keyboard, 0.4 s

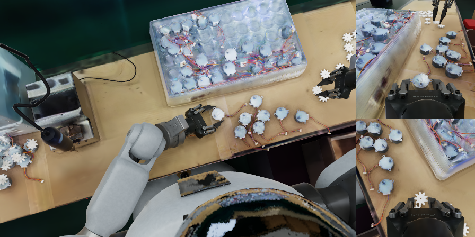R 440 975 286, -29 95 7, 21 0 98, 31. L 127 1000 214, 72 57 39, 47 1 -88, 50. Camera 1014, 0 98 20, 100 0 0

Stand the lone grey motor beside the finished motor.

R> r5 x9 L> x14
